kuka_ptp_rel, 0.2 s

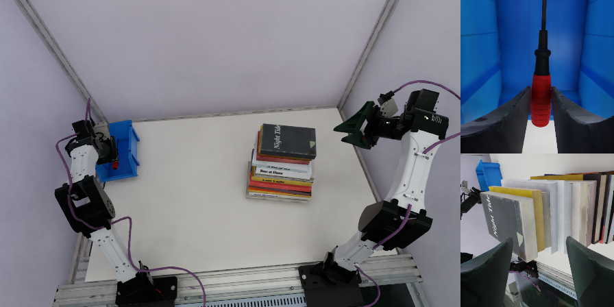R joints -31 98 113 -77 -52 13, 354 -352 341, 65 53 -54, -15 -61 -78, 56. L joints 20 123 102 -37 8 11, 488 469 89, 54 6 -84, 12 -99 1, 21. Camera -101 14 976, 54 -2 -84, -7 -100 -2

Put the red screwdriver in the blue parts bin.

R: GRIP(56.3)
L: PTP_REL {A1 -0.01, A2 1.44, A3 -1.61, A4 2.91, A5 0.06, A6 0.17}
L: GRIP(0.0)
